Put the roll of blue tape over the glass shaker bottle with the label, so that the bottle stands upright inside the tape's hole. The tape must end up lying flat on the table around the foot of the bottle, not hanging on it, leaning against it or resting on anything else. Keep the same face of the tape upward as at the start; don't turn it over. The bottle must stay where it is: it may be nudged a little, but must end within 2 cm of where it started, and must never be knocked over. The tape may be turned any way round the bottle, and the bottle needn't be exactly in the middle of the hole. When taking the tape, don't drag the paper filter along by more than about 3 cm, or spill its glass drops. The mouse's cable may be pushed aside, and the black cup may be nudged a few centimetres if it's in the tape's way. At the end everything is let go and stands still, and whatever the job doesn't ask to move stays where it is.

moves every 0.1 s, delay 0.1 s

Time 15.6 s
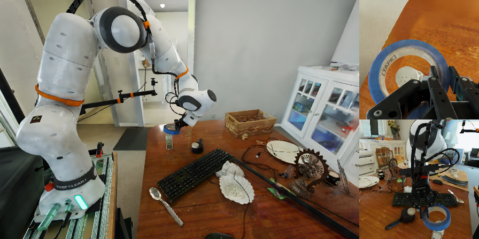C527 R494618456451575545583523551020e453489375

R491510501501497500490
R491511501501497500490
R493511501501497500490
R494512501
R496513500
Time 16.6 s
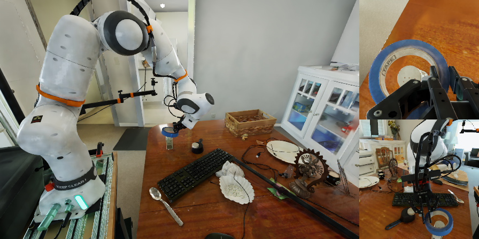C527 R491623455450575543582524553020e454491377

R499514502
R499513503
R499513503
R499513504
R500512505
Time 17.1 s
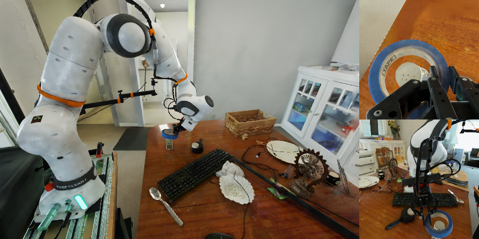C527 R491626455450575543581524553020e455492377

R500513505
R501513505
R501512506503499500490
R501513506503499500490
R501513506503499500490
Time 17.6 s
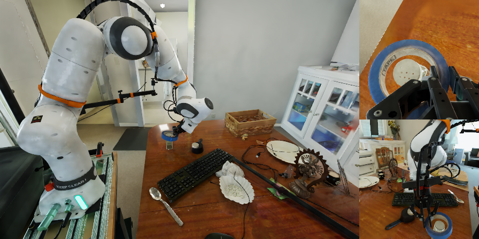C527 R490630454450576542581524553020e457494378

R501512506
R501513506
R501513506
R501512507503500500490
R501512506503500500490
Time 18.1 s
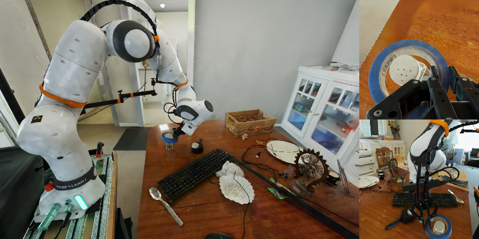C527 R490633454450576542581524553020e458496379

R501513506503500500490
R500512506503500501490
R500512506503500501490
R501513506504500501490
R501512506504500500490
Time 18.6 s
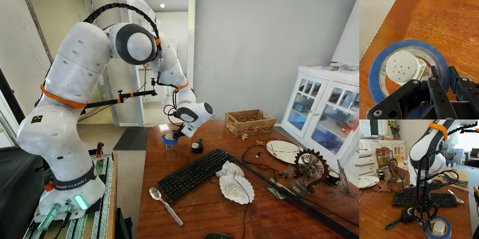C527 R490636454450576541581524553020e459497380

R501512506504500500490
R501512506503500500490
R501511507503500501490
R501512507504501501490
R501513507504500500490
